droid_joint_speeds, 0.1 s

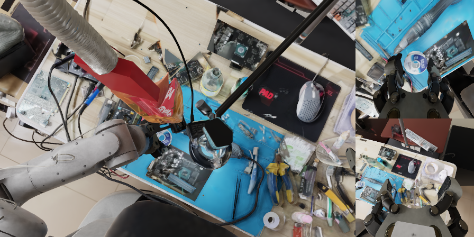R joints -77 -52 110 -125 -37 -5 79, 457 -332 328, 78 25 -58, 30 -95 -1, 121. L joints 85 -57 -57 -120 65 0 -69, 309 122 58, 33 -28 -90, -66 -75 -1, 61. Camera 217 29 1153, 14 7 -99, 43 -90 0

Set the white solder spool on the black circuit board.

[0.00, 0.00, 0.00, 0.00, 0.00, 0.00, 0.00, 0.00, -0.29, -0.61, 0.68, 0.17, 0.50, 0.20, -0.43, 0.58]
